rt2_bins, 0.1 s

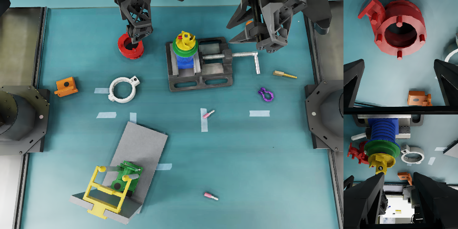R 146 -127 217, -1 53 -85, -100 -5 -2, 31. L 235 124 108, -9 24 -97, -93 -36 0, 77. Camera -142 2 673, 23 2 -97, -1 -100 -2

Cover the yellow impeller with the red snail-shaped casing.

0 128 128 128 128 128 128 151 128 129 121 128 128 128 0
